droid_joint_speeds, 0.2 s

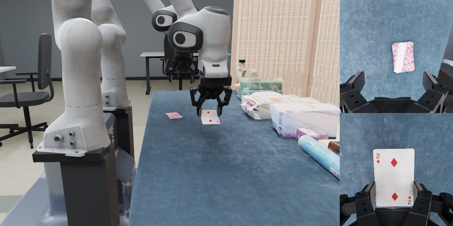R joints 27 -1 -22 -155 29 152 24, 400 -191 106, 0 23 -97, -100 -1 0, 53. L joints -6 -19 -17 -163 -13 142 23, 322 120 155, -5 -3 -100, -98 -18 5, 85. Camera 265 -1096 366, 0 96 -28, 100 -1 -1

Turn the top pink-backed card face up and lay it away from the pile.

[0.14, 0.45, 0.10, -0.03, -0.91, 0.58, 1.05, 0.85, 0.31, 0.28, -0.57, -0.07, 0.85, 0.13, -1.02, 0.00]
